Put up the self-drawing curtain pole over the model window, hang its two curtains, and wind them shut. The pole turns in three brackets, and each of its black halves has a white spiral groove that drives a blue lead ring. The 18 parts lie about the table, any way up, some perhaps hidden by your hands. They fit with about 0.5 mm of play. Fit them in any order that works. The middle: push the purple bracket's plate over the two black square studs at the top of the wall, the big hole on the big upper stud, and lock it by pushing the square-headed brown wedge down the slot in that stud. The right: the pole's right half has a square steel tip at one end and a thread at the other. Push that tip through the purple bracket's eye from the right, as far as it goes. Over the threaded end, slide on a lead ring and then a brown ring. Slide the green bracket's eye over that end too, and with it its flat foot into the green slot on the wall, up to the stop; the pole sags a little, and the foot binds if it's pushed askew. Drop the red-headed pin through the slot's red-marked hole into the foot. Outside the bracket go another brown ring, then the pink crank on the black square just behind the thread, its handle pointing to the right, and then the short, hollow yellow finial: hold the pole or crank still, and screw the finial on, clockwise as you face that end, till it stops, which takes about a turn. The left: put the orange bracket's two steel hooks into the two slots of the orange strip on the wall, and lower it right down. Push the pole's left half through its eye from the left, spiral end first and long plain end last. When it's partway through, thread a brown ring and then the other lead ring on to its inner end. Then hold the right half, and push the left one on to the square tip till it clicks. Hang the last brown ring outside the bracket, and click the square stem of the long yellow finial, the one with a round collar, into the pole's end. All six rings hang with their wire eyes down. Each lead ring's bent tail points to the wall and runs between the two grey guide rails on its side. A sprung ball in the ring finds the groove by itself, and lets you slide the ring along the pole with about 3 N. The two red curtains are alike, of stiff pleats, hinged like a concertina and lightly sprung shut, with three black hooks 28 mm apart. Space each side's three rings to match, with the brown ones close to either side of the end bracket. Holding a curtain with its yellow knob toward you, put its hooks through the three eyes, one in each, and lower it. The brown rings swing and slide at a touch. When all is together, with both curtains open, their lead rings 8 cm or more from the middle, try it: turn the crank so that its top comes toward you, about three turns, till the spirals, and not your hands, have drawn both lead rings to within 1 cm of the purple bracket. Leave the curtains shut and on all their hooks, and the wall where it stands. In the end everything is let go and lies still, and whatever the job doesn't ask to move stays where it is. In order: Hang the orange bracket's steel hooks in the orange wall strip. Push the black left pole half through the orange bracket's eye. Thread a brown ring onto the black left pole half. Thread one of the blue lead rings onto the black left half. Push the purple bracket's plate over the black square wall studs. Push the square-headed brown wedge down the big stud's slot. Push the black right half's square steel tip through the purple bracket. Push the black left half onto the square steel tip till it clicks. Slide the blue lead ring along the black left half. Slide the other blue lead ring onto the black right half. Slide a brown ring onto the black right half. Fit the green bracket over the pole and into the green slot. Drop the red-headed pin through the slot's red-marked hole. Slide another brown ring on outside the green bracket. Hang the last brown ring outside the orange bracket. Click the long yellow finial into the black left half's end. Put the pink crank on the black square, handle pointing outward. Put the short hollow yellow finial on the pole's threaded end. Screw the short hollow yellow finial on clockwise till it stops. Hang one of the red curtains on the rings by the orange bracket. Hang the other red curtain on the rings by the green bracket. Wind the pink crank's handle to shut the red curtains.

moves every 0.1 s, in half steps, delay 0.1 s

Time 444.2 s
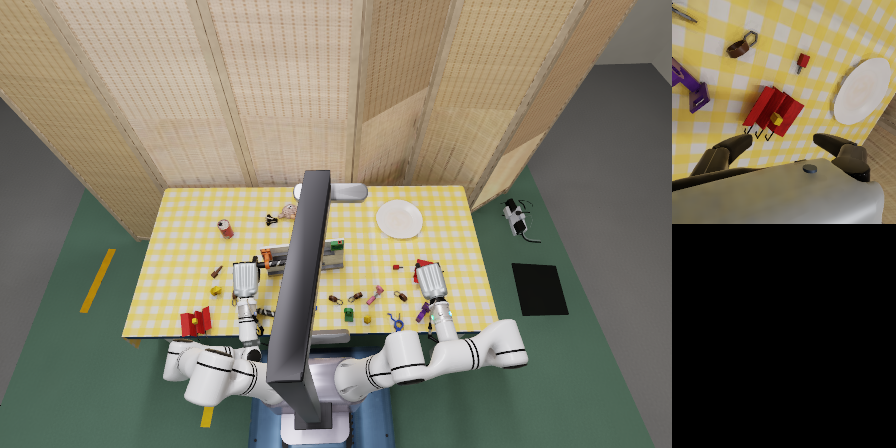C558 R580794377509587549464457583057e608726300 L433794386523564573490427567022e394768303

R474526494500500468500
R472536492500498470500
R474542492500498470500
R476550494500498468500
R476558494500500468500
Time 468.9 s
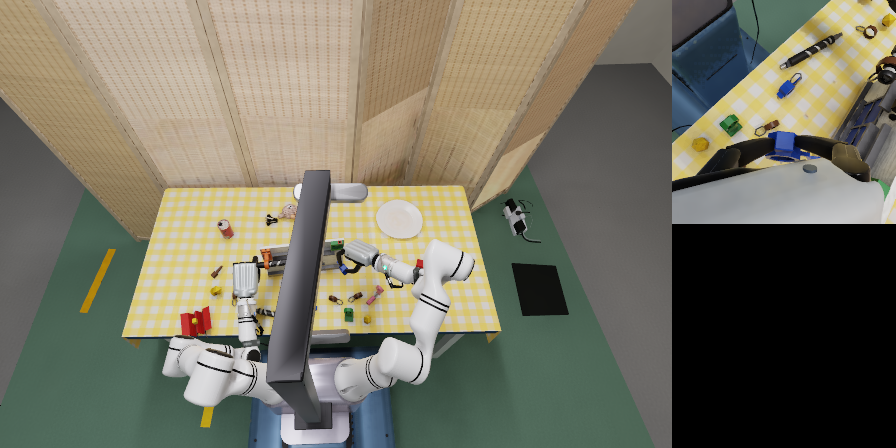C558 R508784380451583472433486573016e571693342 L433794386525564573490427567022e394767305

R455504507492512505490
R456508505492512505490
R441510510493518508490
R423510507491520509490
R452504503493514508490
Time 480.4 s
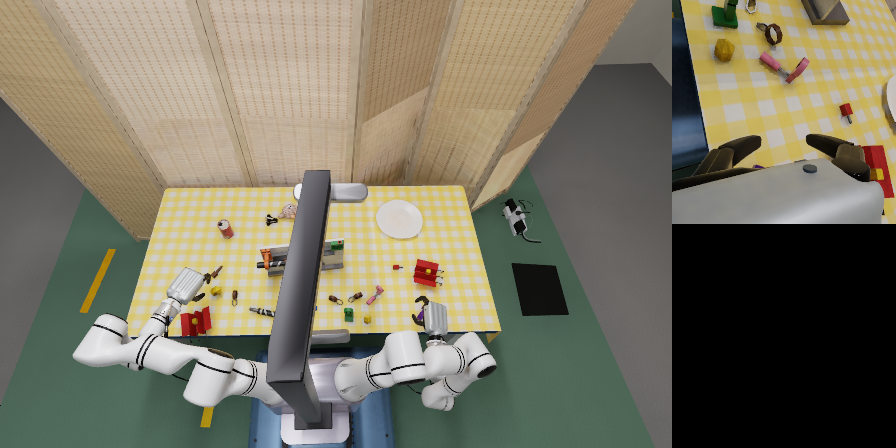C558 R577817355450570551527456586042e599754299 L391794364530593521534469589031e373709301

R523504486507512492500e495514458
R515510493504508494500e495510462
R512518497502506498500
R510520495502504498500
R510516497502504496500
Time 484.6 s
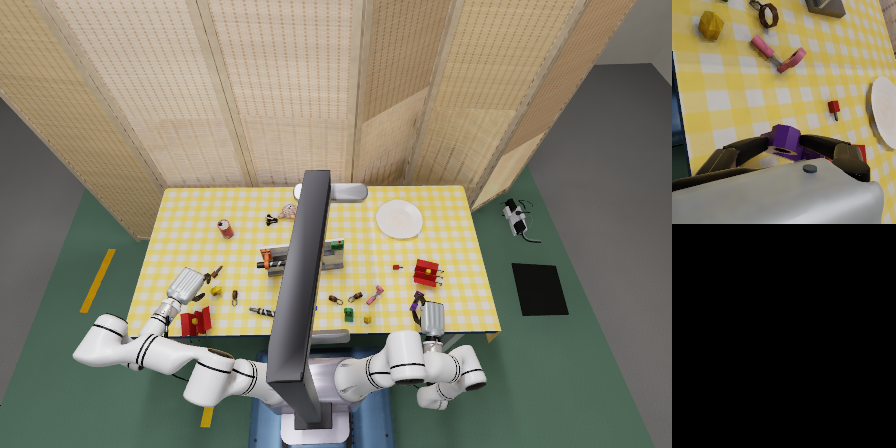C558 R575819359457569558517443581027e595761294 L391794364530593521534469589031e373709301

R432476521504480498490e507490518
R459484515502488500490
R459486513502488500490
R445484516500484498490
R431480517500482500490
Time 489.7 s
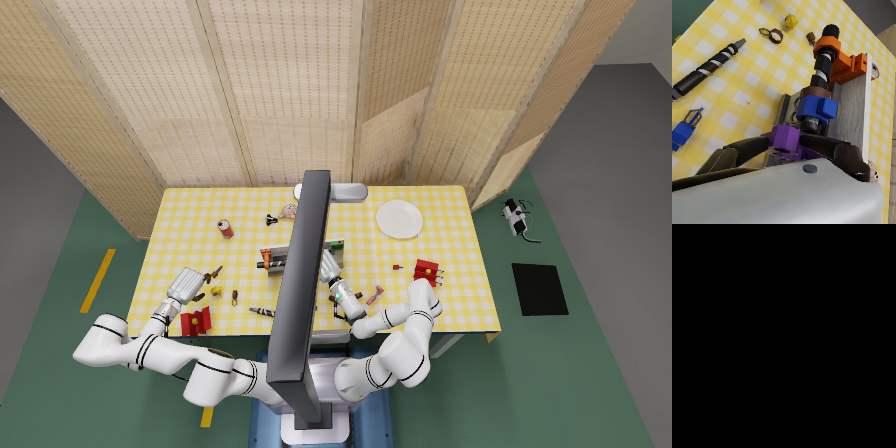C558 R476794385431571515465449579027e570754340 L391794364530593521534469589031e373709301

hold
hold
R504500502
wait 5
R500500506
R497500510
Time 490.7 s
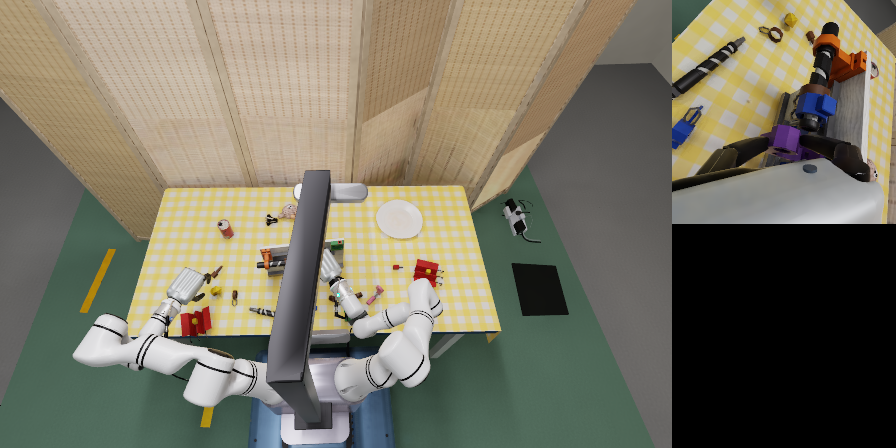C558 R477794385431571515465449579027e571754340 L391794364530593521534469589031e373709301

R497498512
R501498516
R503496516
R507496517
R507496517
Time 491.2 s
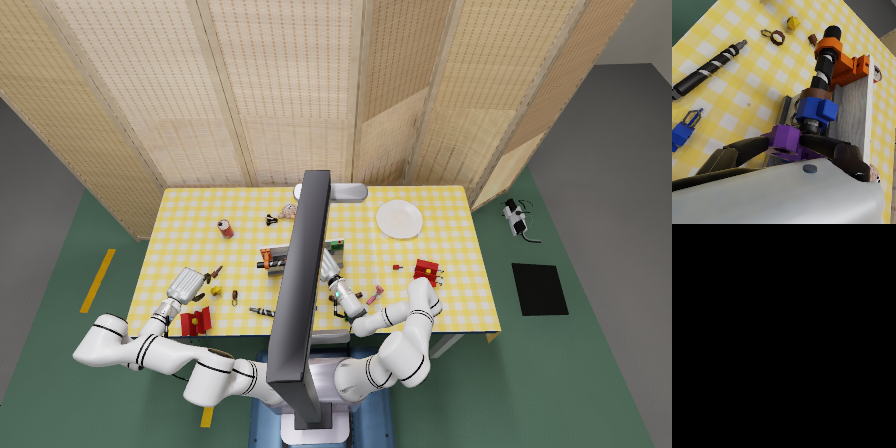C558 R475795385431571513464450579027e570753340 L391794364530593521534469589031e373709301

R509496517
R509496517
R509494517
R509494517
R509494517
R509494517
R509494517
R509494517
R509494517
R509494517
R511494513502504502490
R513492509500502504490
R513494509
R509498509502504504490
R505500508502504504490
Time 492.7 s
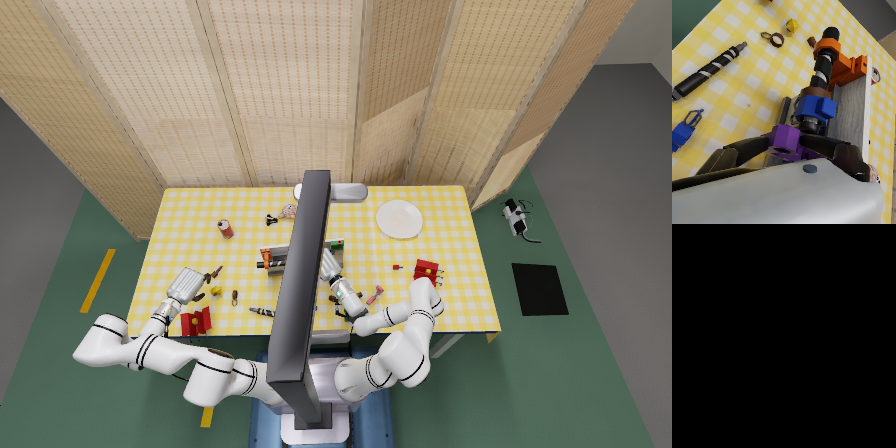C558 R476794385429569512464450579027e571753340 L391794364530593521534469589031e373709301

R503500508
R503500508
R503498508
R503496508500502498490
R503496508500502496490
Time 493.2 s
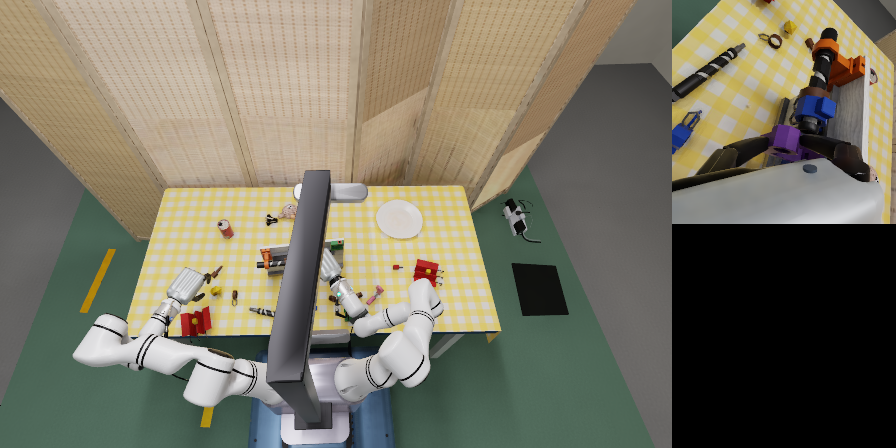C558 R476794385428569513465449579027e571754339 L391794364530593521534469589031e373709301

R505496508502504494490
R505496508502504494490
R505496508
R505498508
R505498508
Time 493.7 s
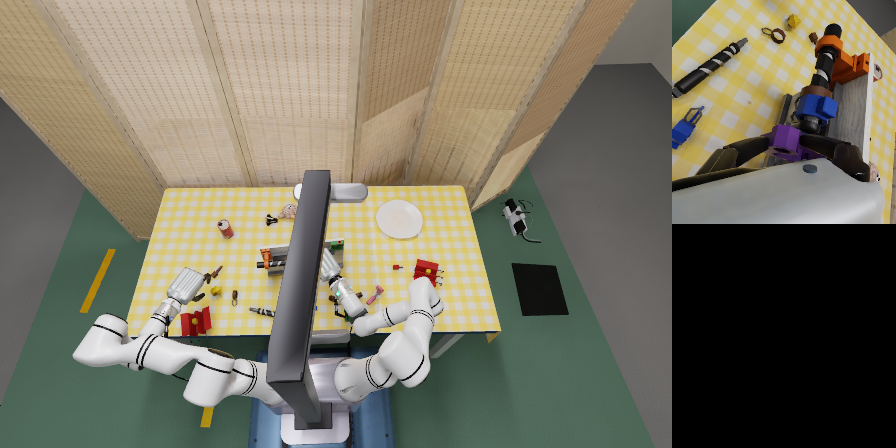C558 R476794385431571513463450579027e571753340 L391794364530593521534469589032e373709301

R505498508
R503498508500502502490
R503498508500502504490
R503498508
R505498508
R505498508
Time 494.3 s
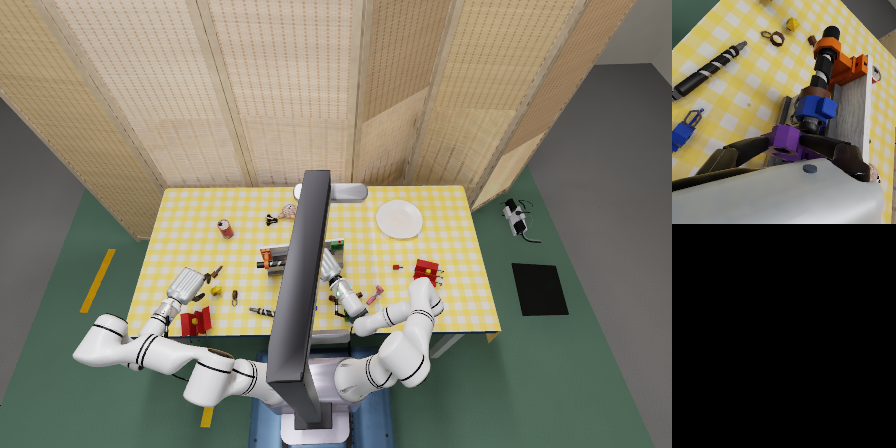C558 R476794385430570512464450579027e571753340 L391794364530593521534469589032e373709301

R505498508
R505498508
R505498508
R505498508
R505498508
R505498508
R505498508
R505498508
R505498508
R505498508
R505498508
R505498508
R505496508504502502490
R505496508
R505498508504504498490
R505498508504504494490
R503498508
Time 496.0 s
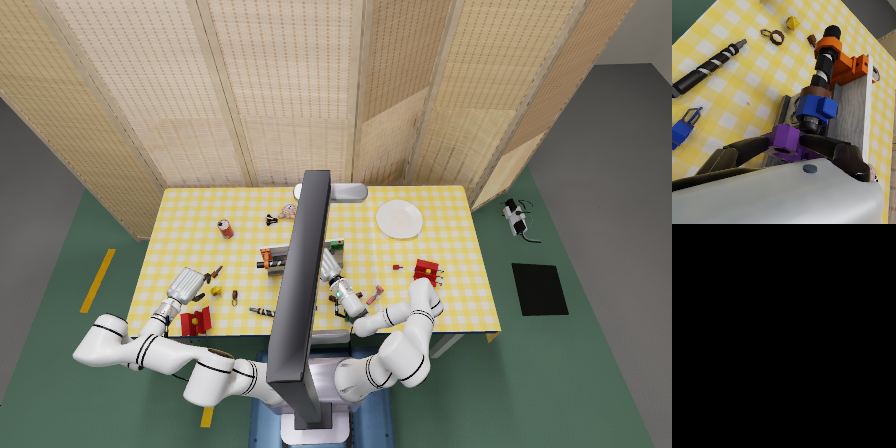C558 R476794385430571514464449578027e571753340 L391794364530593521534469589032e373709301

R504498506
R502496506
R502496506
R502494506500502504490
R504494506499502508490
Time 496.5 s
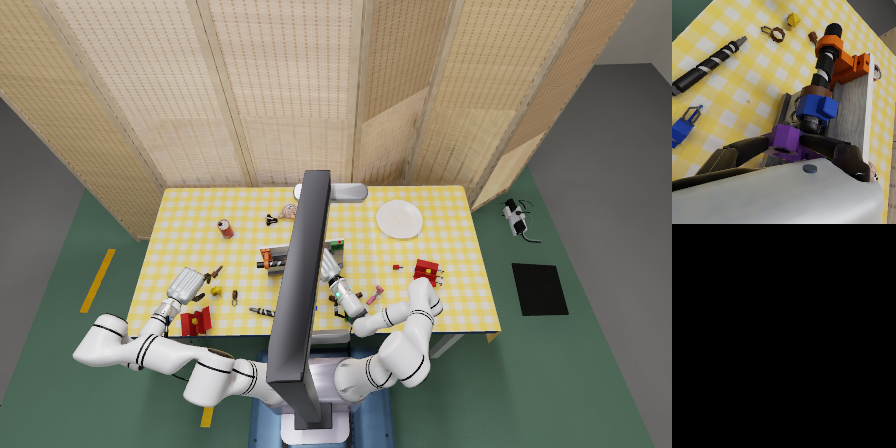C558 R476794385431571514464449578027e571753340 L391794364530593521534469589032e373709301

R505494508501502508490
R505496508502502506490
R507498509
R507500509502502504490
R505500508502502502490
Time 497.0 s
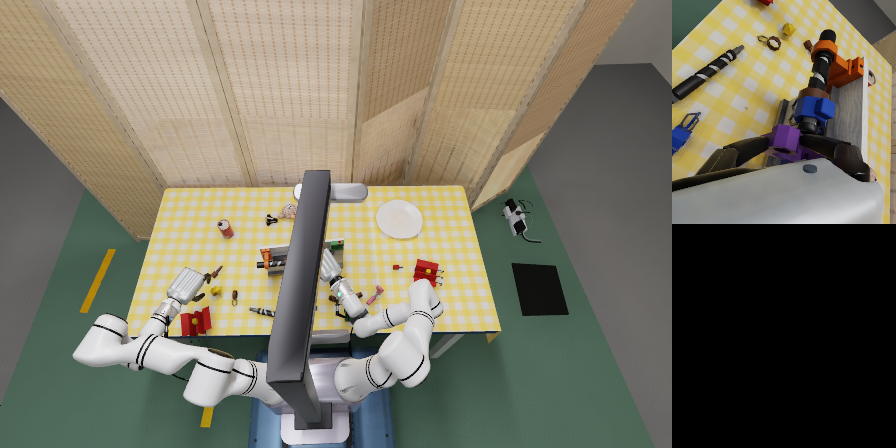C558 R476794385427567512466448579027e571754339 L391794364530593521534469589032e373709301

R506502506504504496490
R504500506502504494490
R502498506500504494490
R504498506
R504496506
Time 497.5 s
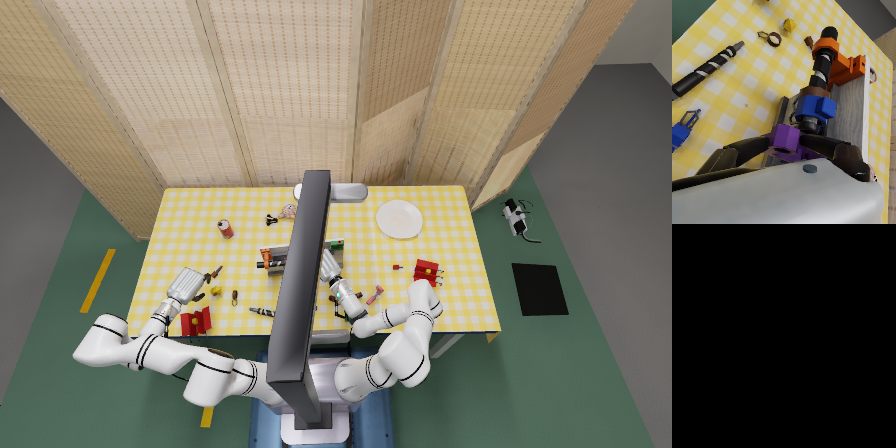C558 R476794385429569514466448578027e571754339 L391794364530593521534469589032e373709301

R506496506
R505496508
R503498508
R504498506
R504498506
R503498508
R503498508
R504498506
R504498506
R503498508
R503498508
R504498506
R504498506
R504498504
R504498500502500500490
R504498500
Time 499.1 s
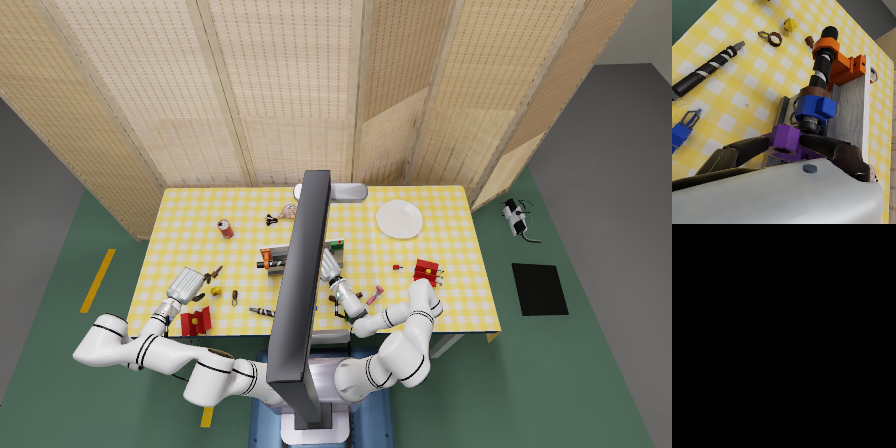C558 R476794385429569514465449578027e571754339 L391794364530593521534469589032e373709301

R504498500
hold
hold
R500502498
R498502500
R498502498
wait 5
R500500502
R502498506
R502500504500500504490
R502502504499500508490
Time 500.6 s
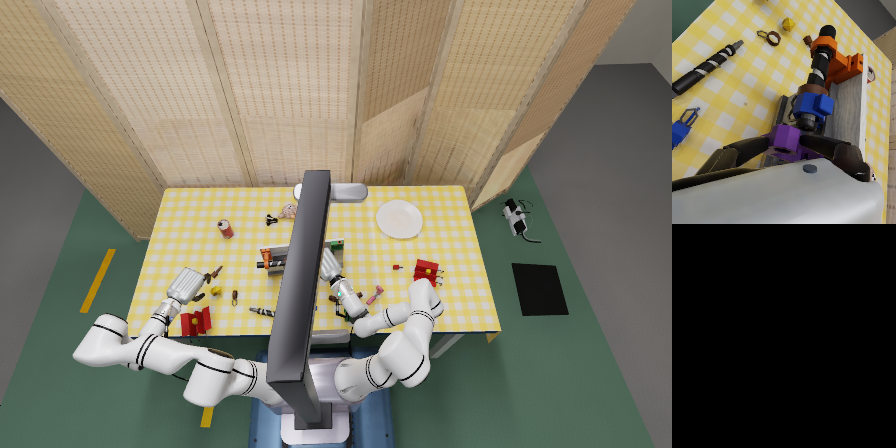C558 R476794386428568514466448578027e571754339 L391794364530593521534469589032e373709301

R500504502500502506490
R500504502500502504490
R498502502500500500490
hold
R500500500500500494490
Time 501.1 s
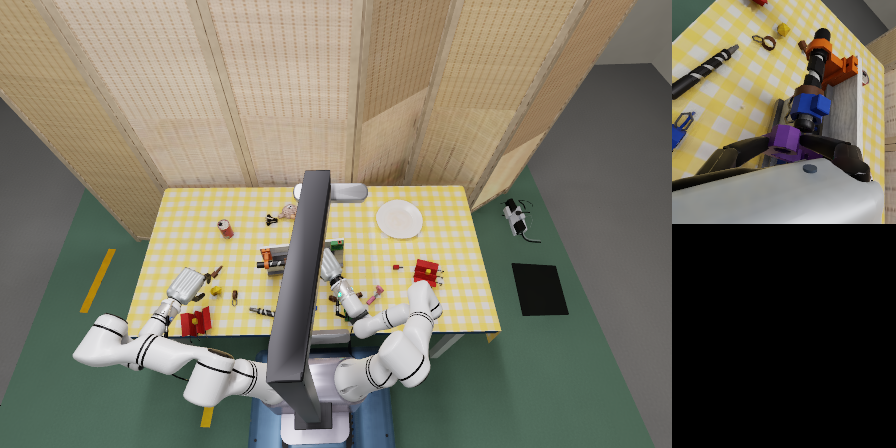C558 R476794386426565515468446578027e571755339 L391794364530593521534469589032e373709301

R500498498501500490490
R502498500499500490490
R504498502501500490490
R504500502501500492490
R504502502
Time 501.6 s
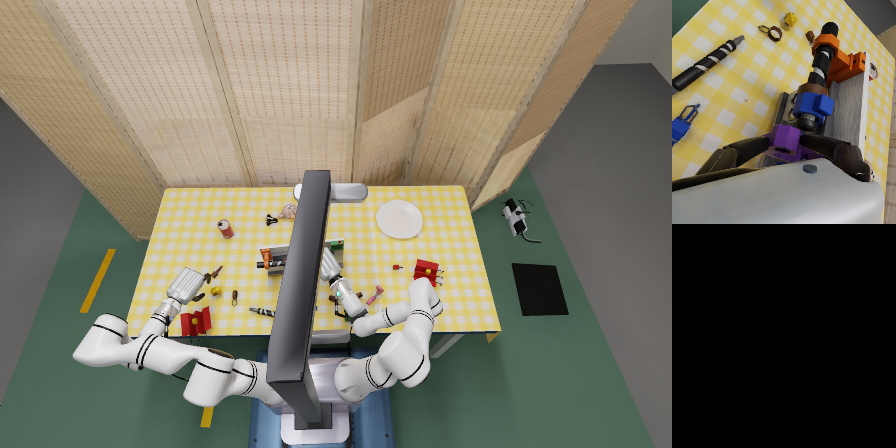C558 R476794386431571515464448578027e571753340 L391794364530593521534469589032e373709301

R502502502
R500504502500500502490
R498504502500500506490
R498502502499500508490
hold
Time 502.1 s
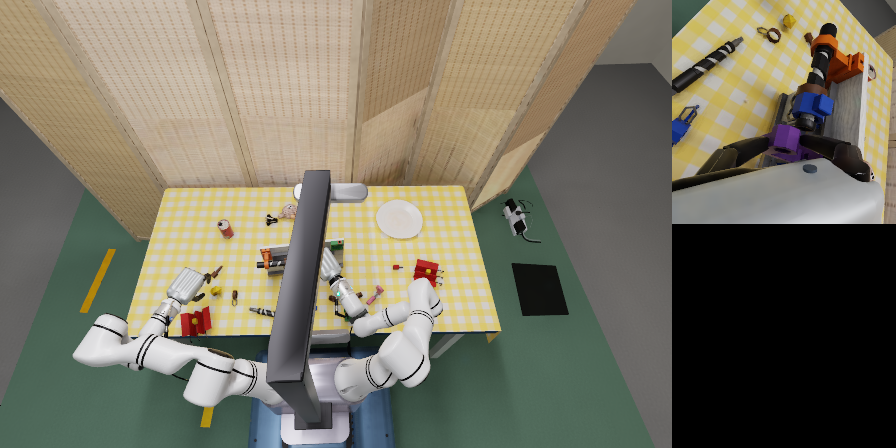C558 R476794386429569515465448578027e571754340 L391794364530593521534469589032e373709301

R502500500
hold
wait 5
R500500506
R499500510
R499502514
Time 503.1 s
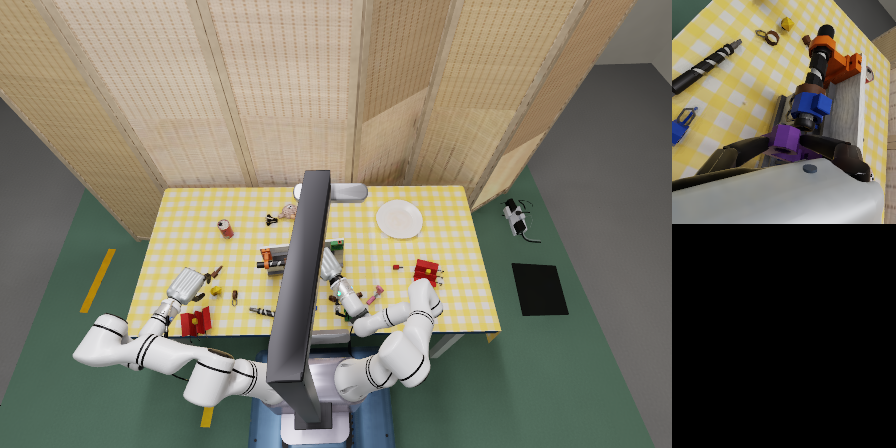C558 R476794387429568515466447578027e571754339 L391794364530593521534469589032e373709301

R497502514
R497500514
R499500514
R499502514
R497502514
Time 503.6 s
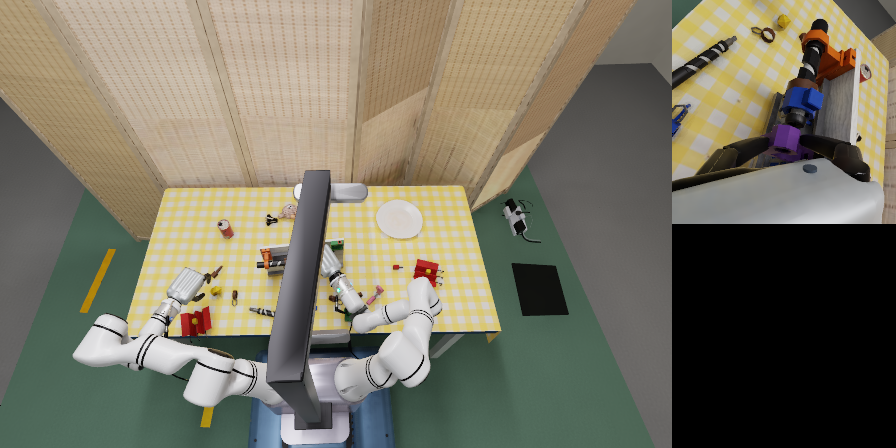C558 R476794390428568515466447578027e570753340 L391794364530593521534469589032e373709301

R497502514500502500490
R499502516
R499502510
R500502504
hold
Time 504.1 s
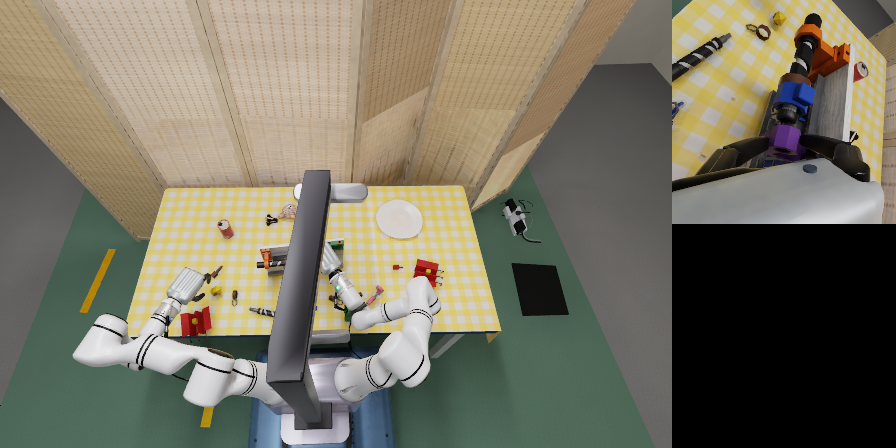C558 R475794392428568515466447578027e569753341 L391794364530593521534469589032e373709301

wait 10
R500500502500500500521
R500500502500500500521
R500502502500500500516
R496498500500500500505
R496498498
R496498496
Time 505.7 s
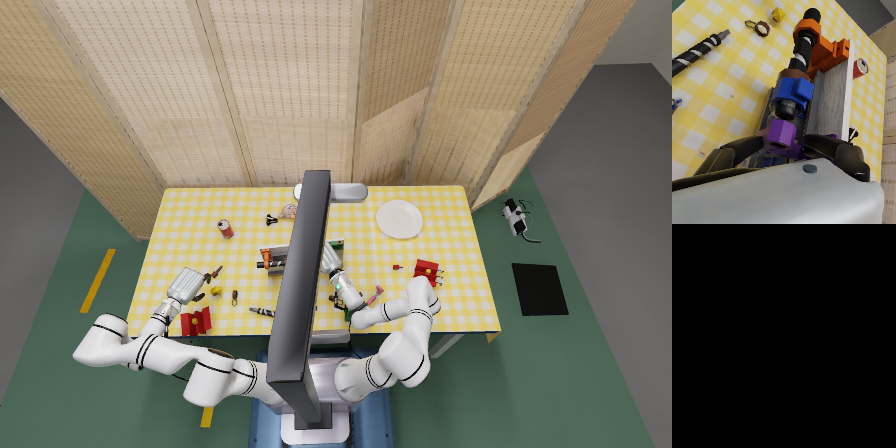C558 R476794393429569516467447578037e569753341 L391794364530593521534469589032e373709301

hold
hold
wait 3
R522480495498498502500 L493518514499500508540
R545462493 L486534527499502516540
R552460496498500502500 L488536531499504516524
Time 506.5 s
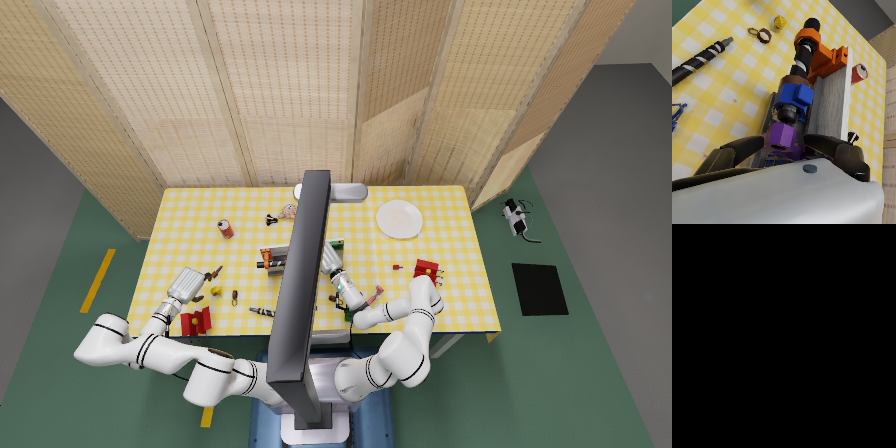C558 R478791391428568514466448578037e572750341 L390797366526594520536471589058e373710302

R559480492496498504500 L487538537499504518510
R569498493494496502500 L485544543499504520506
R573510495494496500500 L489544545501504518500
R569508493496498498500 L489544545501504518500
R573512493498500494500 L491544549499504518500
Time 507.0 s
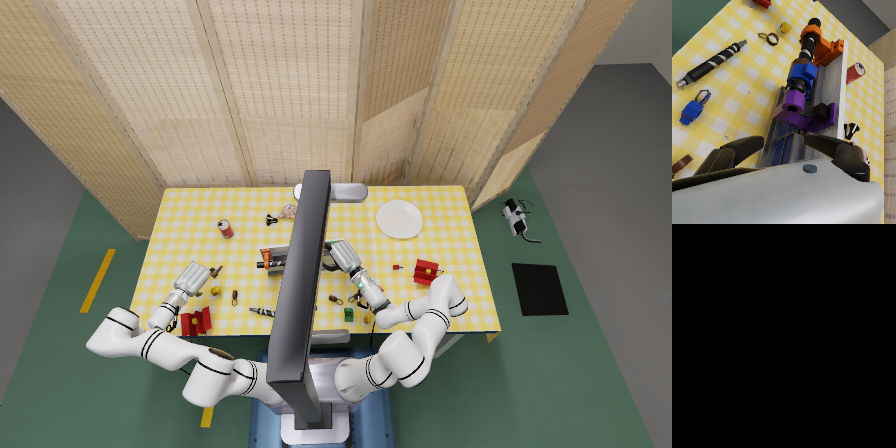C558 R493787389425565509467450580037e585741337 L386807376510598519543478588071e374717308

R571510493496500496500 L491540549499504516500
R571512491498500494500 L493538550499504516500
R573512491501500492500 L493542552499504518500
R571510493501500492500 L497540550501504516500
R573508495501502490500 L499540550501504518500
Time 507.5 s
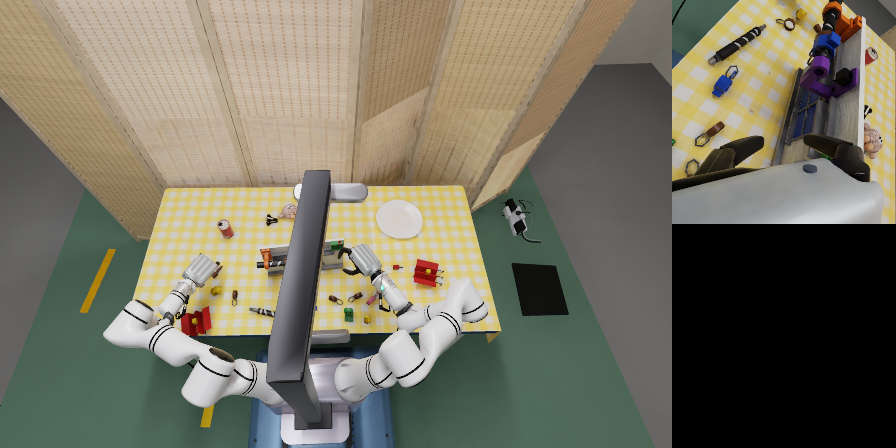C558 R511790387427568507465453581037e594733330 L383818388495598518549486586071e378725315

R575510493501504490500 L497542550499504520500
R573508493501504490500 L499538548499504518500
R573508493501502488500 L501538538501504520500
R575508491503502488500 L502540528501504522500
R573508491503504488500 L505538522499504520500
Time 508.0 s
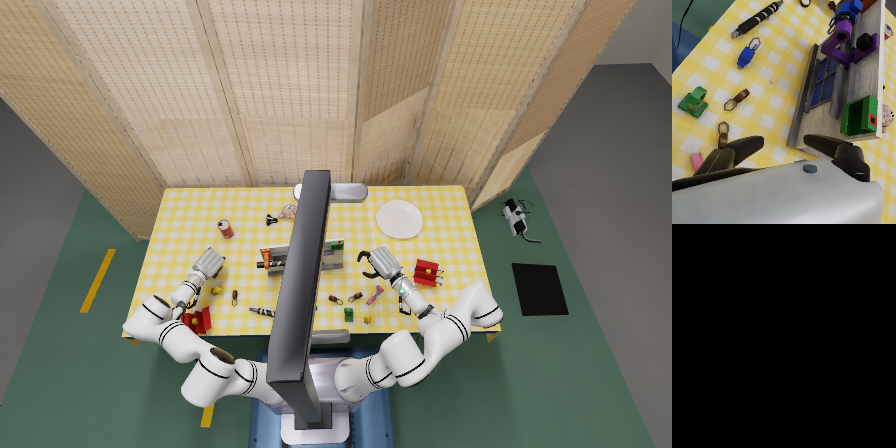C558 R528791385432573509463456582037e599725325 L382828399477596519554496584071e383733321

R571508491501504488500 L503520514499502510500
R573506491501504486500 L504506506
R573506493503504486500
R573504491503502484500
R575506489501502482500
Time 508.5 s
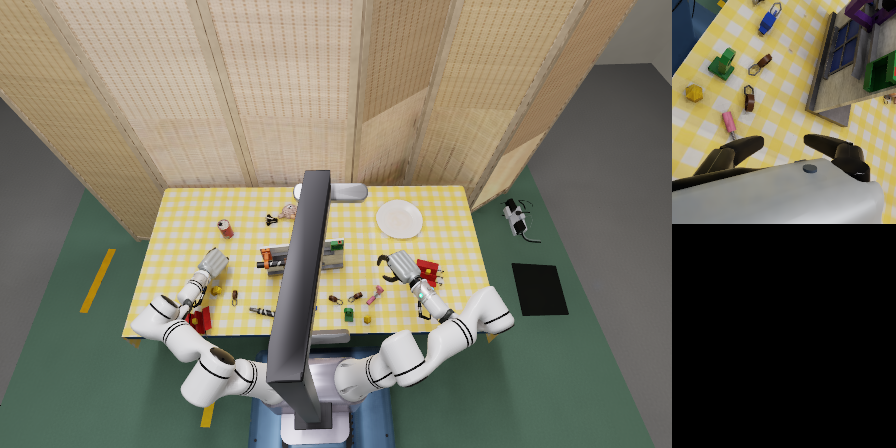C558 R546793382441580512461459582037e603720319 L382832401471594519555500583071e385737323

R571506491501504484500
R571506491503504482500
R569504489503504480500
R565502490501504480500
R543502493501504486500
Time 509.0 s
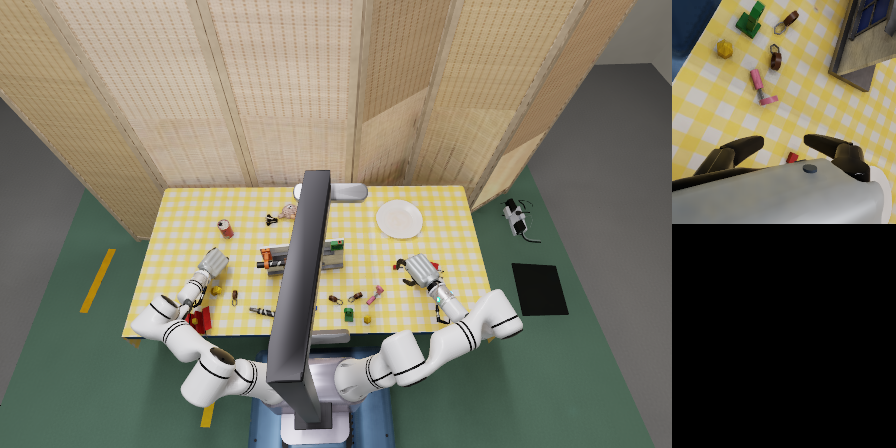C558 R563795379454588515457464583037e604715315 L382832401471594519555500583071e385737323

R536502496501502490500
R532502494501502492500
R534500496501502490500
R526500496500502494500
R522500497500502494500
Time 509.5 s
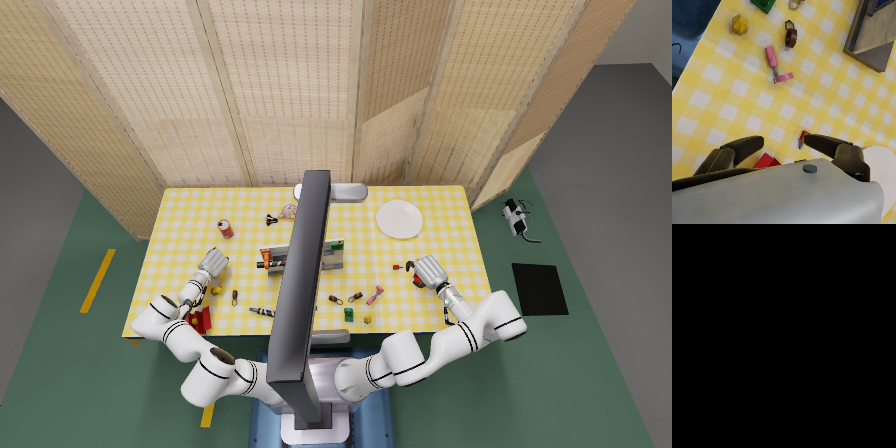C558 R571795378462591516456467583037e604712313 L382832401471594519555500583071e385737323

R518500497
R518500497500500494500
R520502497500500494500
R520500497
R514500499500502496500
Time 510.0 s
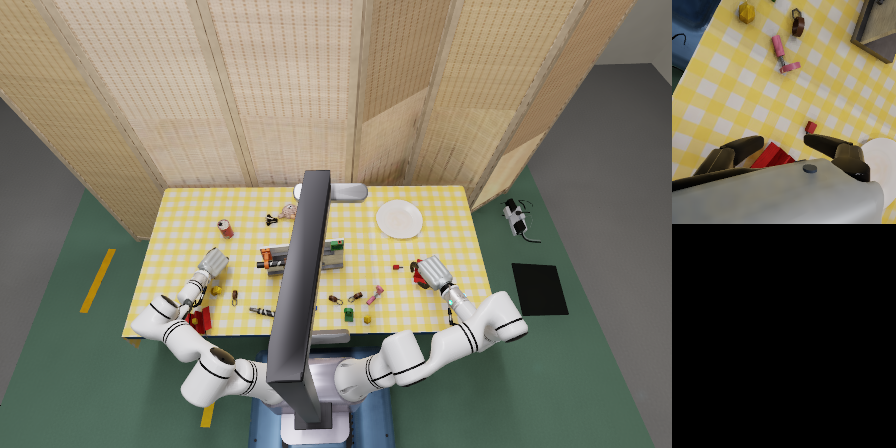C558 R575795377465592516455468583037e605711313 L382832401471594519555500583072e385737323

R508500499
R504500498
R504500500
R504500500
R506500500
hold
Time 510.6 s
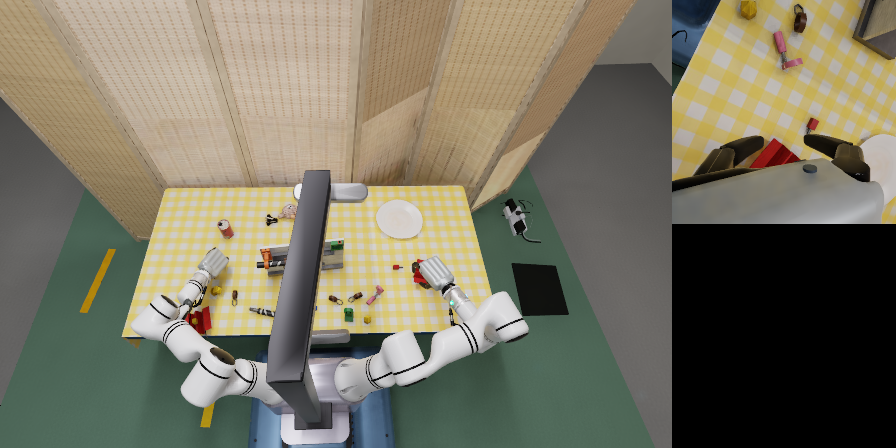C558 R576795377466593517455469584037e605711312 L382832401471594519555500583072e385737323

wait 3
L502512500
L502522500
L504524496
L502516496
L502514496
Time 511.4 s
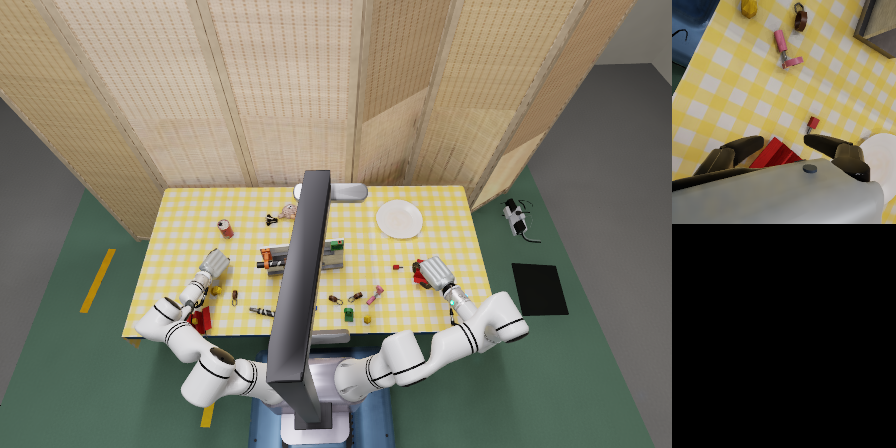C558 R576795377466593517455469584037e605711312 L382835402472594519555500584072e387741323

L500514498
L500516496
L500510496
L500510496
L500512498
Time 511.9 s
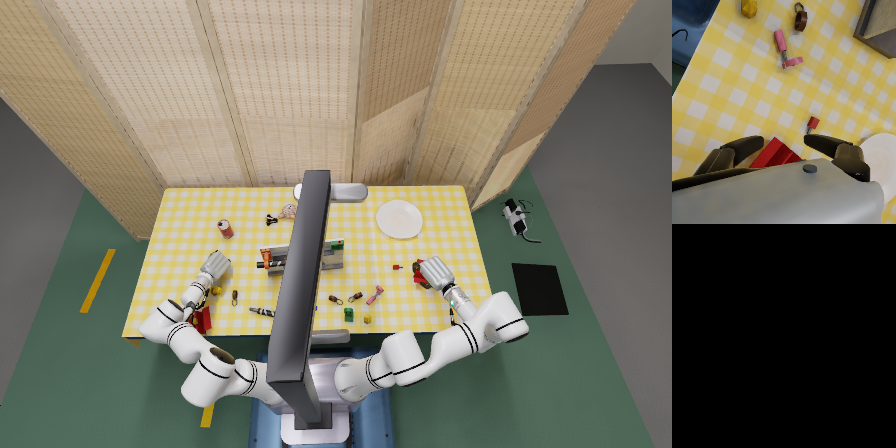C558 R576795377466593517455469584037e605711312 L382837402472594519555500584072e388744322

L500510498
L502508496
L500504496498500502460
L500502498498500500460
L500500500500500500460
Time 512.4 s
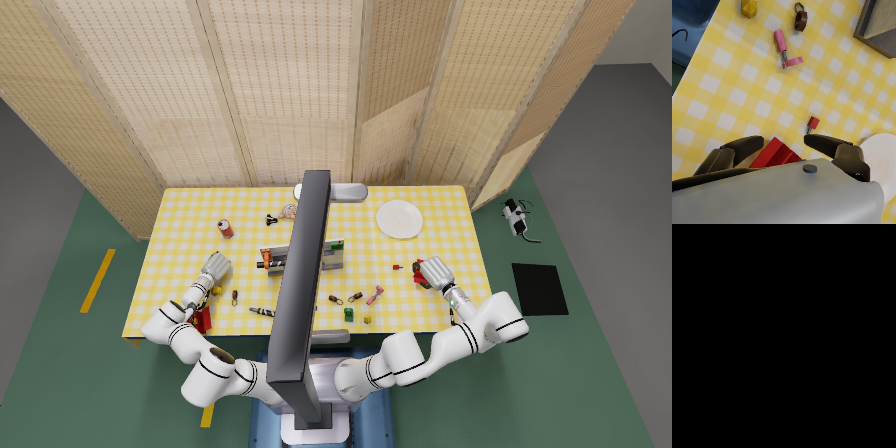C558 R576795377466593517455469584037e605711312 L383839401471594518555500584058e388745322

L500500500500502502460
L502502498500500500460
hold
hold
hold
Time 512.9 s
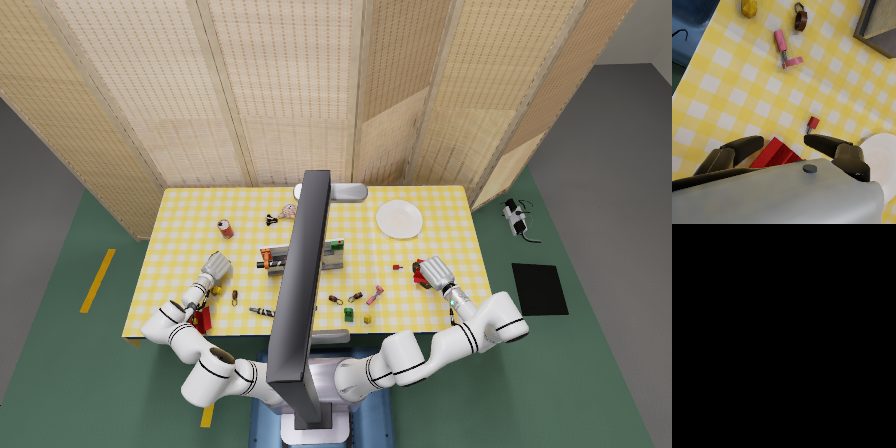C558 R576795377466593517455469584037e605711312 L382839401471594519555500584058e388744322

hold
L509460487
L518420473
L526422468502500496490
L531448460
L540468449502502496490
L524478468
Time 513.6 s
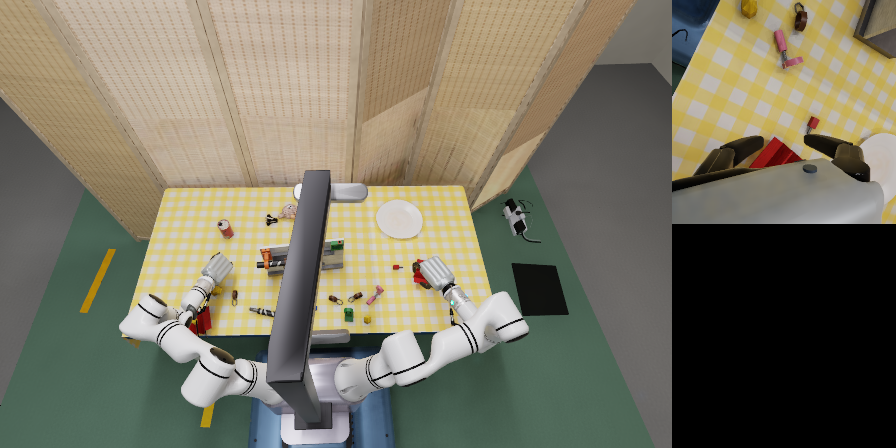C558 R576795377466593517455469584037e605711312 L390826392471594520556499583058e381730320

L526480472506502494490
L539476463510506495490
L551476453511508493490
L532486470506506494490
L534488472504504496490
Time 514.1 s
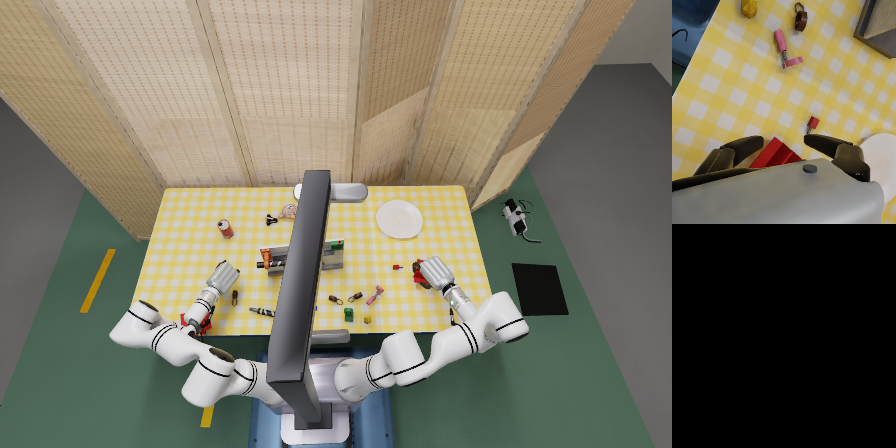C558 R576795377466593517455469584037e605711312 L399821383477593527559491580058e378728315

L546484465506506496490
L561484458507508492490
L538492472504504494490
L542494477502504494490
L554490476504506496490
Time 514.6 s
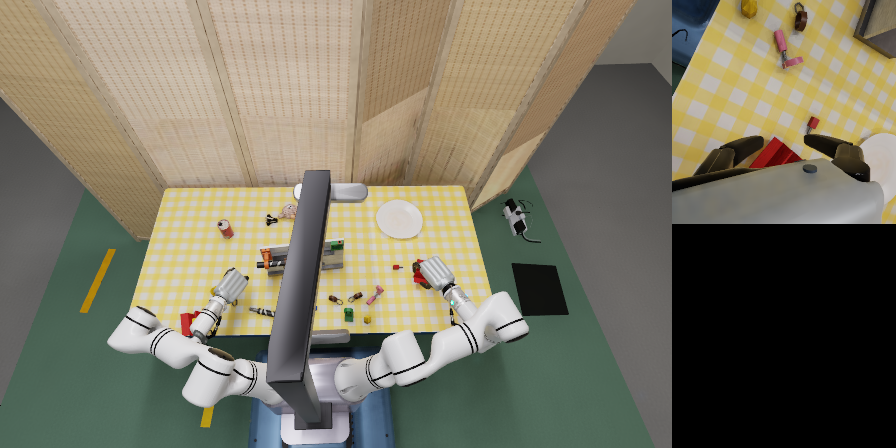C558 R576795377466593517455469584037e605711312 L410817376482593533563485576058e377730312

L568490469505508492490
L544494479502504494490
L545498483502504496490
L559496484502506496490
L575496481503508492490
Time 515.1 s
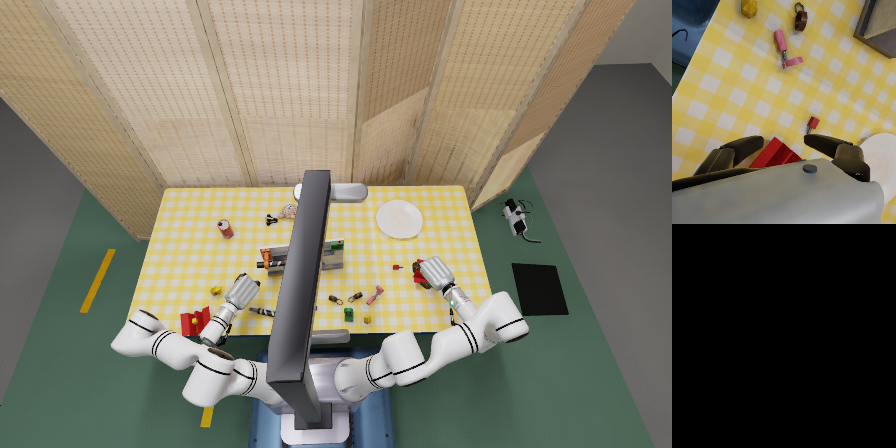C558 R576795377466593517455469584037e605711312 L423815371486592537566480573058e378735312

L549496489502504494490
L551498493500504496490
L560500496500504498490
L578500495500506494490
L552502496500504496490
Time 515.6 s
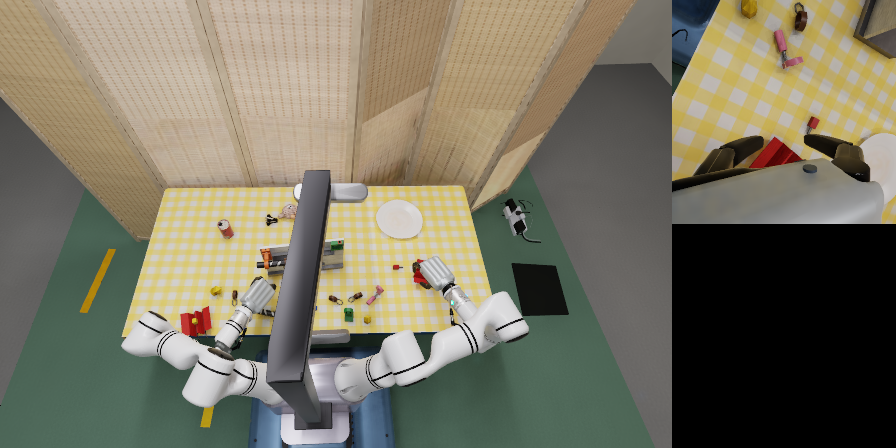C558 R576795377466593517455469584037e605711312 L438815369491592539568477569058e381742313

L552504502498504496490
L562506506498504498490
L578506505498506496490
L552506504498504496490
L549508509498504498490
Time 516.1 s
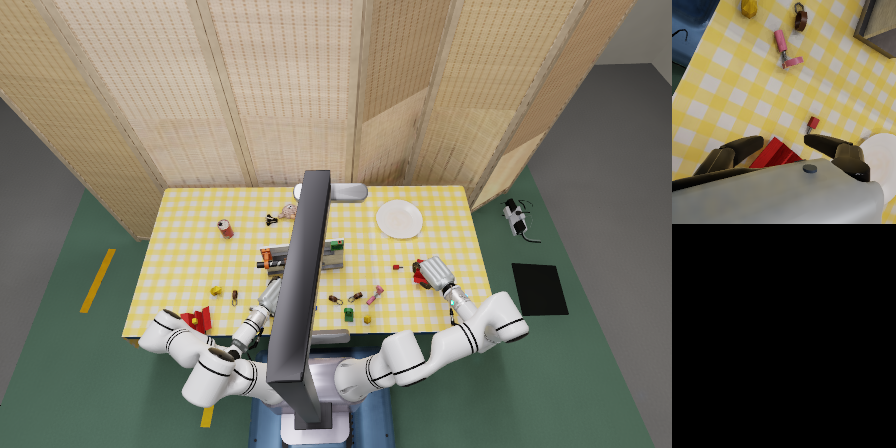C558 R576795377466593517455469584037e605711312 L453816369495592538570476567058e387749317

L559512516496504502490
L575512517496506500490
L549506509
L545510513496504500490
L557516524494504502490
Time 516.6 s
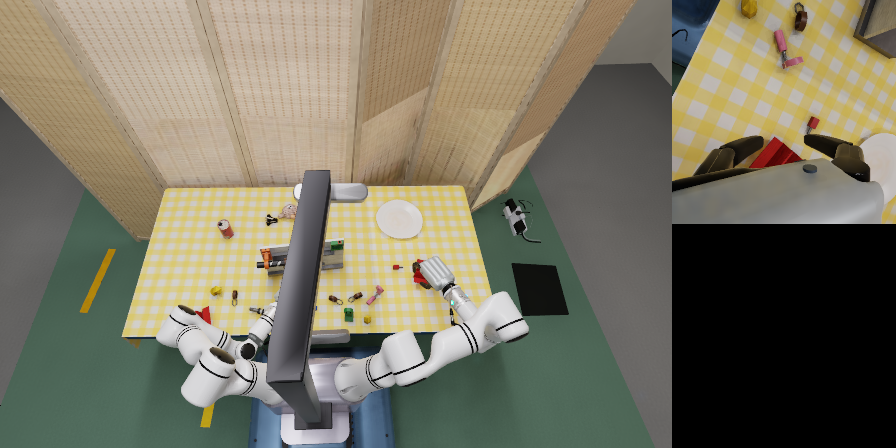C558 R576795377466593517455469584038e605711312 L466819372496593536572478566058e394754323

L570516529494504502490
L547510517
L545510519496504500490
L552518530494504502490
L564520532492504503490
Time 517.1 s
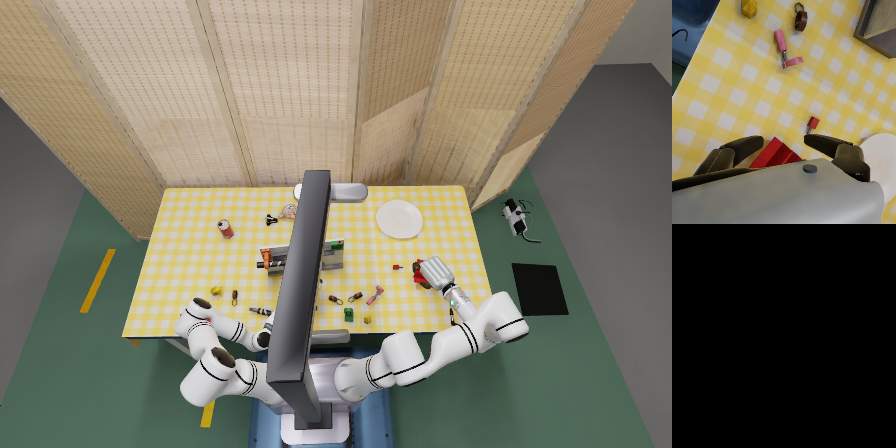C558 R576795377466593517455469584038e605711312 L479822379496595531573482565058e404756329

L543512519496502502490
L541514523494502502490
L548522535490504505490
L556520538492504505490
L540514525494502504490
